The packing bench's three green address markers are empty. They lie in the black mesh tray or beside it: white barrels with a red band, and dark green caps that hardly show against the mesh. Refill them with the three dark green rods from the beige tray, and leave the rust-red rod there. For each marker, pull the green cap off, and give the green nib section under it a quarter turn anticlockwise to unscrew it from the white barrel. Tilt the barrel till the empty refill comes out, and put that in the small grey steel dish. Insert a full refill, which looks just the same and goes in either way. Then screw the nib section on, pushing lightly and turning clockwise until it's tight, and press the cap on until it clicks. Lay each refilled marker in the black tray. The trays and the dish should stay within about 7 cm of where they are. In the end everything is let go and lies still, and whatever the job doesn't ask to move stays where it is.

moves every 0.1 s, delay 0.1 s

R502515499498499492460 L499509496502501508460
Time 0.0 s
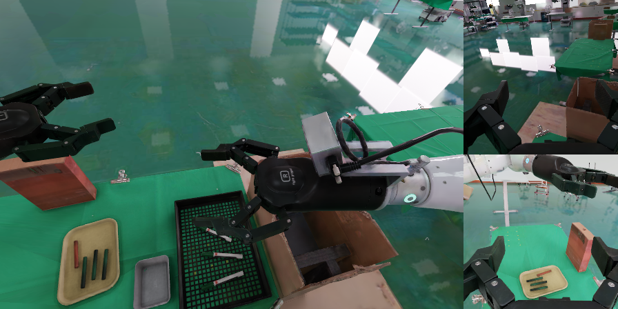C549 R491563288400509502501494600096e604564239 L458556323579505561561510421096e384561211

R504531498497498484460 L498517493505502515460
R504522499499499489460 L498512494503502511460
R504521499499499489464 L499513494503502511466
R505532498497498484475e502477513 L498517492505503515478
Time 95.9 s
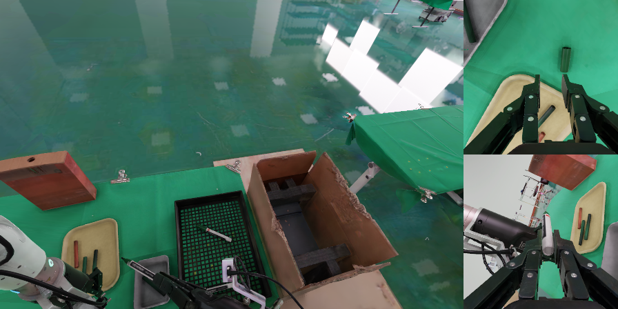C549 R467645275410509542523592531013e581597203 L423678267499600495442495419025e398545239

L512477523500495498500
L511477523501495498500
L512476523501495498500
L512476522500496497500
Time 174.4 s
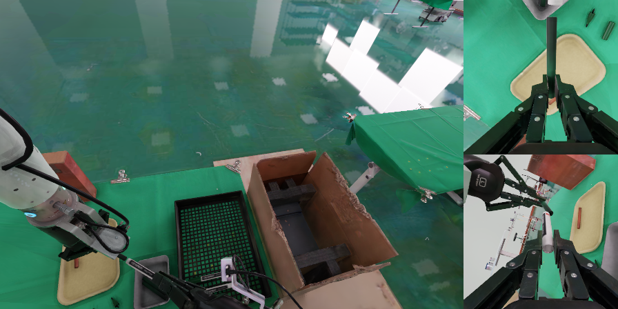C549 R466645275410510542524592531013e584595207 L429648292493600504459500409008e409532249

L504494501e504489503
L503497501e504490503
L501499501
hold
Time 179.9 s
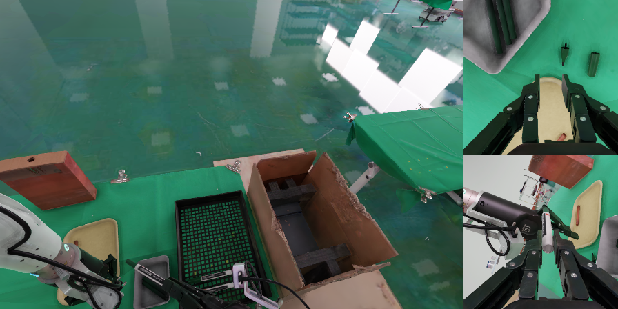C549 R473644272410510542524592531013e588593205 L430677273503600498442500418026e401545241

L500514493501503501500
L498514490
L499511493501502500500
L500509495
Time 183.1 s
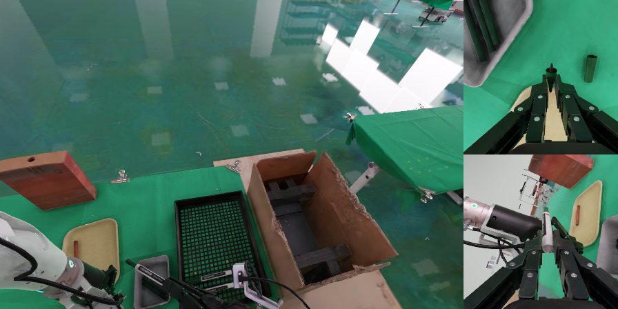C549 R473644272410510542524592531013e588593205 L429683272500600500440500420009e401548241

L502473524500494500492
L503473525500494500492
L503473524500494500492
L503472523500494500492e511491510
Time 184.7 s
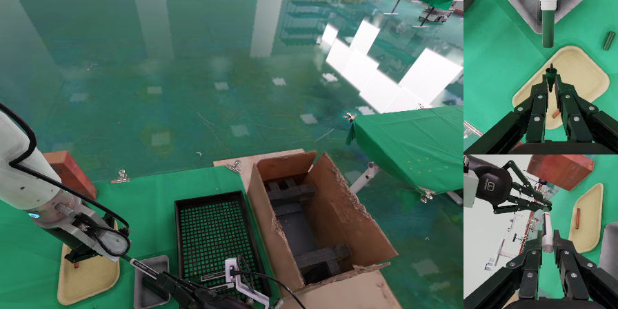C549 R469645275410510543525592531013e585595206 L432652291499600500456500410009e410532250

R493499499 L502492500
R495500498 L501495500
R496499498 L501498500
R497499498
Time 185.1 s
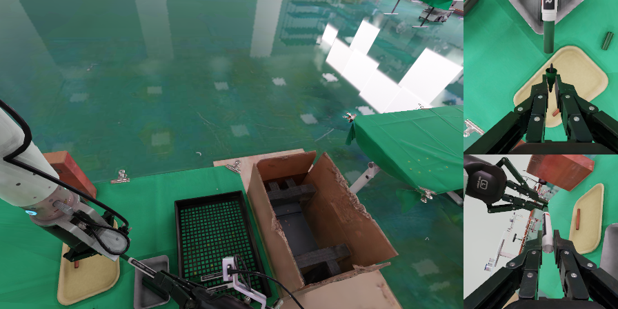C549 R467645275410510543525592531013e585595207 L433650291499600500455500410009e410531250

R497499498
R497499497
R498499497
R498500498
R499500499
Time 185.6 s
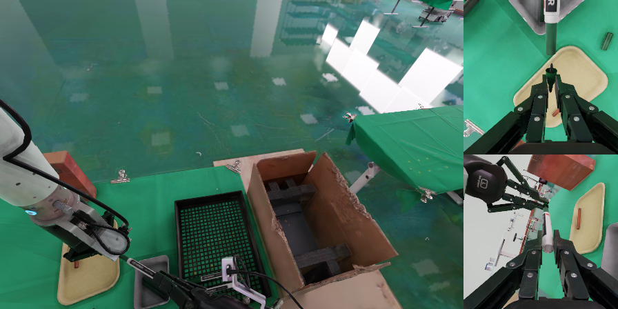C549 R467645275410510543524592531013e585595207 L433650291499600500456500410009e410531250

hold
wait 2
L510499495
L520498491500502500492
L523498490500504500492
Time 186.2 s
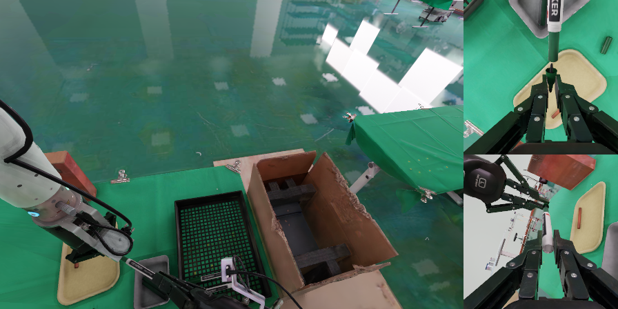C549 R466645275410510542524592531013e584595207 L436650289500600500456500410009e410531250

L520498490
L515499492
L510499495
L507499497
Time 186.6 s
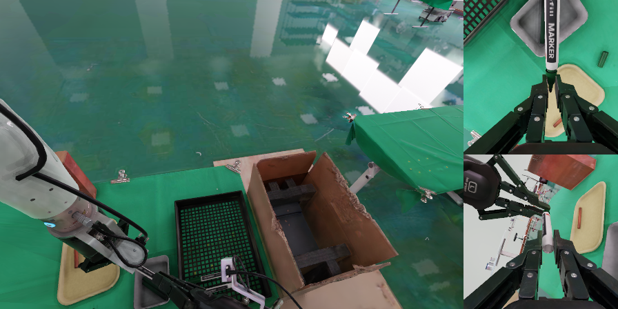C549 R466645275410510542524592531013e584595207 L444649285500600500454500411009e412530251

L506500498
R500500500480503509490 L506500498
R500500500460505518490 L507500497
R500500500455505521490 L507500497
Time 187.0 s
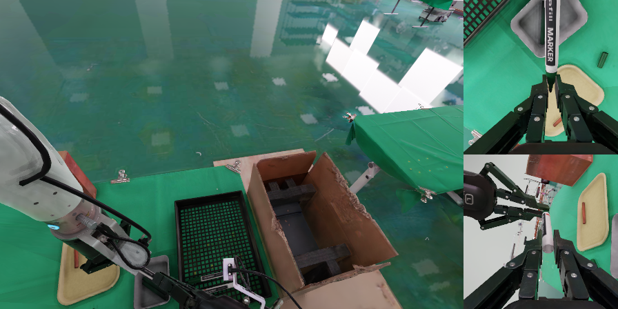C549 R467645275410510543515598509013e585595207 L445648285499600500454500411009e413529251

R500499501455504521490 L507500497
R499499501456504520490 L505500498
R500498501456504520490 L504500499
R500498501455505521490 L504500499
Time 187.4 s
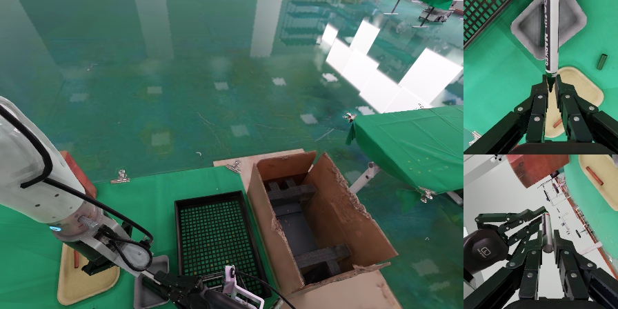C549 R466645274410509542482581444013e585594211 L446648284499600500454500411009e413529251

R500498501456505520490 L504501499
R500498502456505520490 L503501499
R500498502455505521490 L503501499e500495500
R499498502455505521490 L503501499e500495500
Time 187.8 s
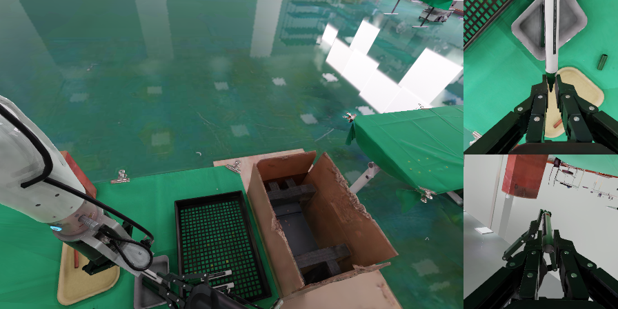C549 R466645274410510542459517410013e586593215 L446648284499600500454500411009e413529251

R499497502456505521490 L502500499
R500497502456505521490 L502500499
R500497503455505521490 L502500499
R500498503475503512490 L502500499
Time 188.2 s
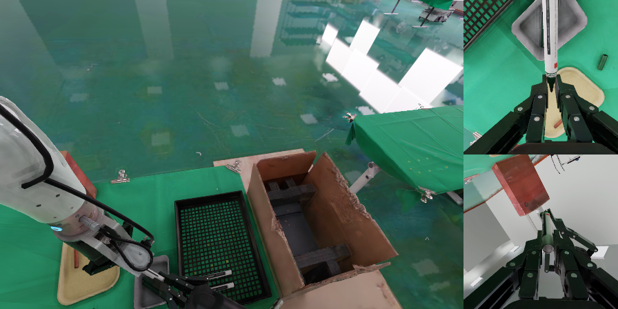C549 R466645274410509543460444428013e586593218 L446648284499600500453500412009e413528251

R500498503496501502490
R499498503 L499500500500499500522
R499498503 L498500501500500500522
R500498503 L497500501500500500516
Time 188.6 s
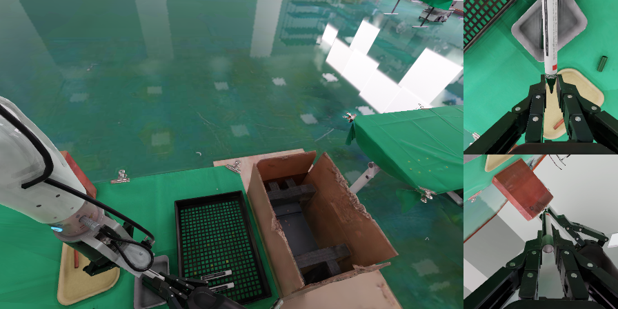C549 R466645274410509543463433436013e586592219 L447648284500600500453500411020e413528251

R500499502 L493500503
L479501509
L465502515
L461502516
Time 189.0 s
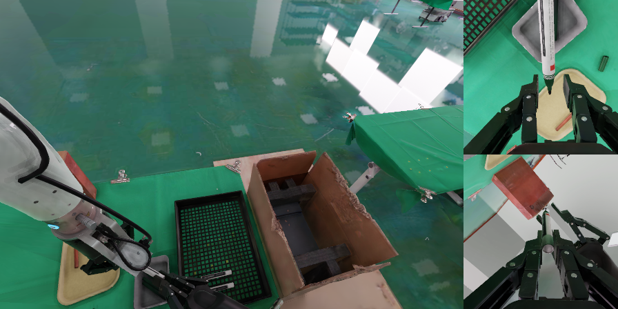C549 R467644275410509543463433436013e586592219 L444649286501600500452500412029e412529251

R500499500515499494490 L470511500499500499500
R500499500530497487490 L475521487498502497500
R499501498528497487490 L477523485498501498500
R500502498527497487490 L481522485498501498500
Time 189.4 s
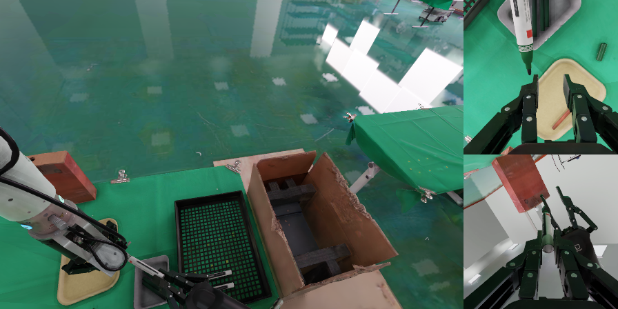C549 R466643275410508543458458420013e586593218 L435654284505600498450500413029e406533247

R500502497531497485490 L483525482498503497500
R500502498529497486490 L482525481497502498500
R500501498528496487490 L482524481497502498500
R500501498531496486490 L483525480498503497500
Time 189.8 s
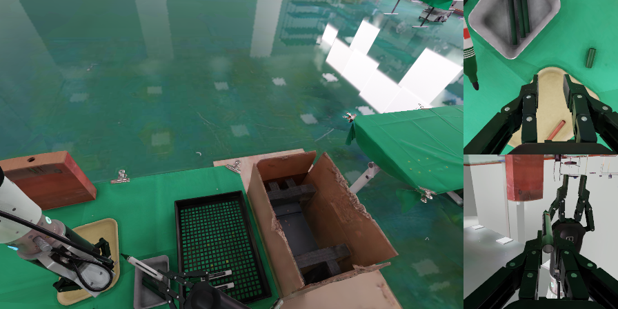C549 R466644275410509543457507410013e586593215 L431664277510599494446500416029e401539243

R500502498529497487490e499503489 L482525479498502498500
R499501497529497487490e499503488 L482525480498502498500
R500502498530497485490 L483525481497503497500
R500502498527497487490 L483523481497502498500
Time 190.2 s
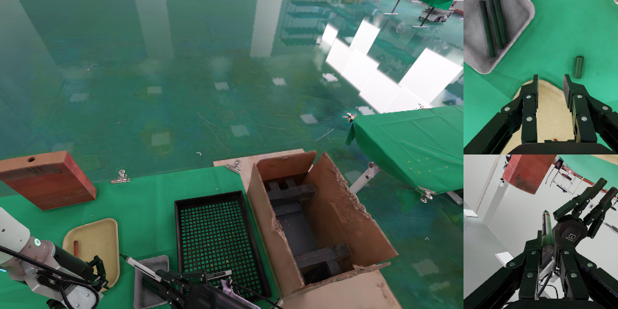C549 R466644275410508543469555423013e585594213 L427674269515598490441501419029e397546238

R501502498516498493490 L488514487
R501502498512499494490 L489512490499500500500
R499501498514498493490 L488512490499501499500
R500501498513498494490 L487512488498501500500
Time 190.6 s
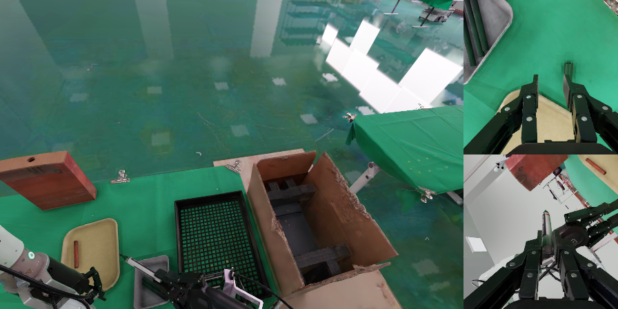C549 R466644275410509543479578440013e585594211 L424680263519597487439501421029e397551236

R501502499511499495490 L488510491498501500500
R500501498509499496490 L490508492
R500501497507499496490 L491507493
R500501498506499497490 L491506494499501500500
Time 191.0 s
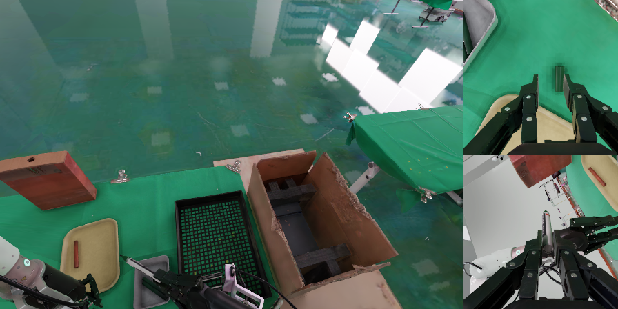C549 R466644275410509543486587453013e585595210 L423684260520597485438501421029e397554235

R501502498506499497490 L490506494
R501502499507499496490 L491506492
R500501499505499497490 L492505494
R500501498 L492503496
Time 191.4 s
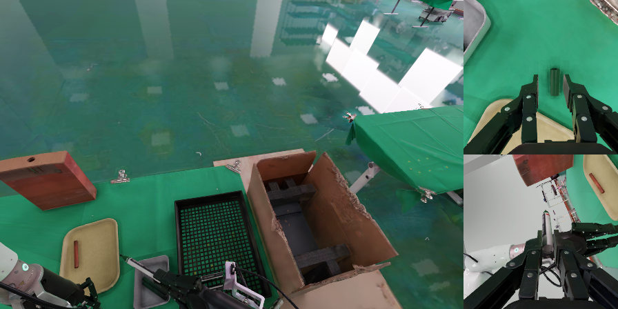C549 R466644275410509543491592462013e585595210 L422686259521596485438501422029e397555234

R501502498 L492502498
R501502498 L492501498
R501502498 L492501498
R501502498 L492501498
R501501499 L492501498
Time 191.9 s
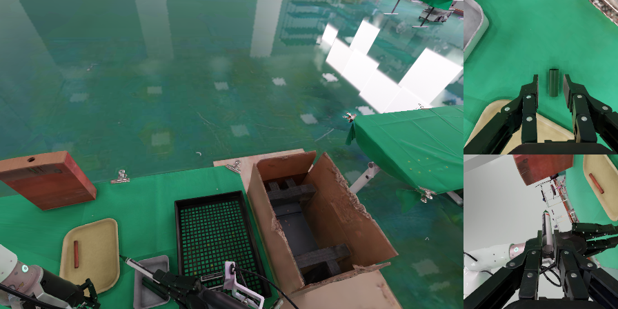C549 R466645275410509542492592462013e585595209 L422686258521596485438501422029e397556234

L494501498
L496500498
L497500499
hold
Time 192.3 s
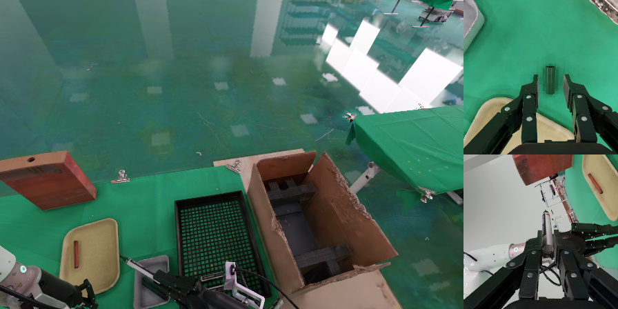C549 R466645275410509542492592462013e585595209 L420687258520597484438500422029e397556234

hold
hold
hold
R500500500520498491490 L499511502501502498500
R500500500541496482490 L497521504503502497500
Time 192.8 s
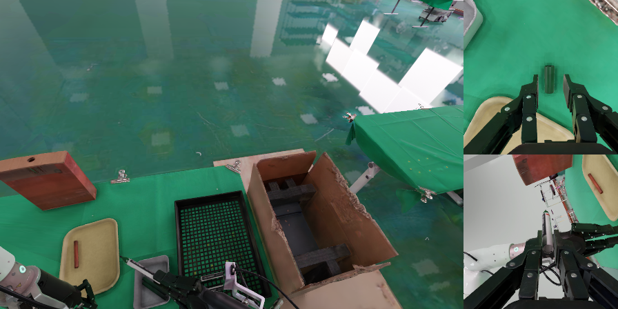C549 R466645275410510542495595469013e585595209 L419687258521597485437501422029e398556234

R499500500545496480490 L500521501
R499500499544496480490 L502515502
R499500499524498489490 L503509503
R498499500504499499490 L502506502
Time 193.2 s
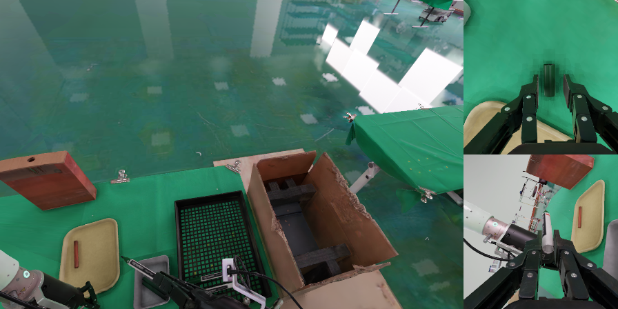C549 R467645275410510543524593529013e584595205 L419695259522597486436504423029e402562234

R498499500 L501503501500500500471
R498499500 L502501500500500500471
R498499499 L501500500500500499483
R498499499 L499500501500500500488
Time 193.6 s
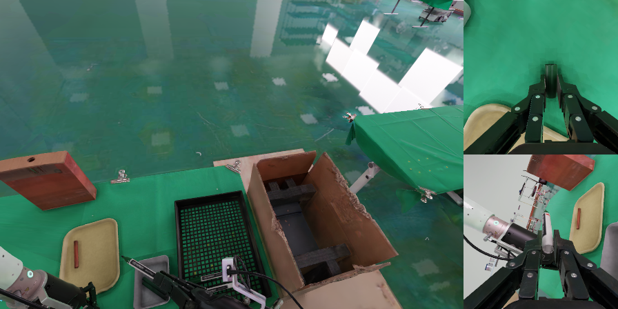C549 R467645275410510543524592531013e584596205 L419696259522596486436504423014e403563235

L501500500500499500488
L502500500500500500488
L499485503
L502471505500498500490
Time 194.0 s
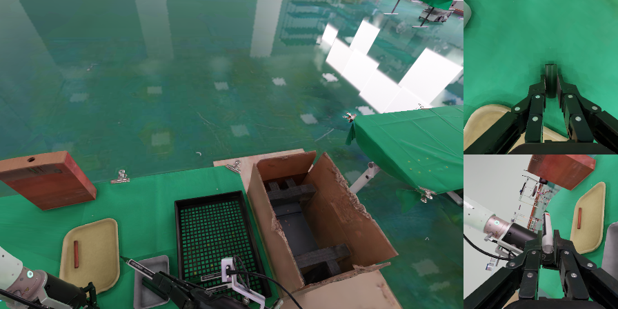C549 R466645275410509543524592531013e584596205 L420695259522596486436503423014e403562235

L503468506
L506473511500498501490
L512476519500496502490
L516478521501496502490
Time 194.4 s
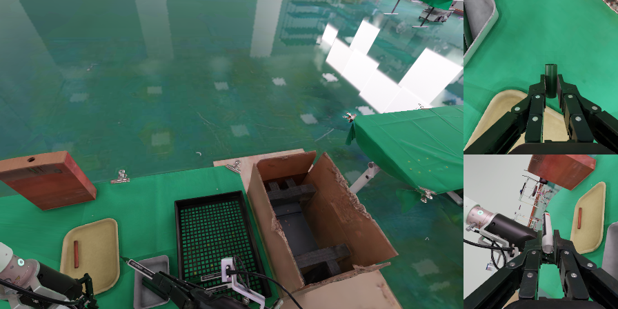C549 R466645275410509543524592531013e583596205 L422683263522597487440503420014e398554235

L516479520501497502490
L516478521500497502490
L516479522500496502490
L516479522501495502490
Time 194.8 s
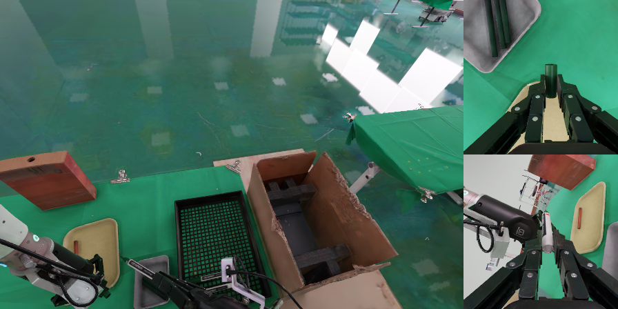C549 R466645275410509543524592531013e583596205 L429674272520597489445502416014e401548240

L516478521501495502490
L516479521500497502490
R510499496 L516478520500497502490
R519498492 L517477519500496502490
